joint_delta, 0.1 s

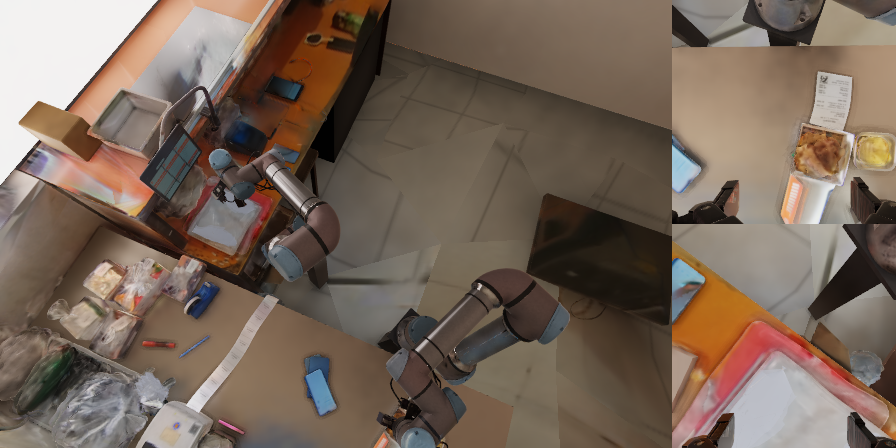R joints -8 -114 131 -107 -91 -62, 86 -621 214, -1 1 -100, 58 82 0, 88. L joints 84 -119 118 -89 -90 -25, 300 407 316, 0 0 -100, -34 94 0, 88. Camera 296 129 1608, -26 -24 -93, -68 73 0

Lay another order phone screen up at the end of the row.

R691456494551501555500
